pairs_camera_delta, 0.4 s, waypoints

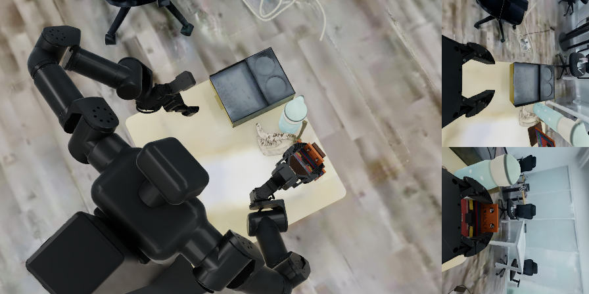R 313 26 1860, 78 -54 32, 61 78 -16, 80. L -106 -170 1920, 46 -6 88, 44 88 -18, 75. Camera 1981, 0 -20 -98

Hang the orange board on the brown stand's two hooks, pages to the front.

R: position x=+1 y=+0 z=+0 rotation rx=-0.5 ry=+0.0 rz=+0.0 grip=-11 | L: position x=+0 y=+0 z=+0 rotation rx=+0.0 ry=+0.2 rz=-0.1 grip=+1
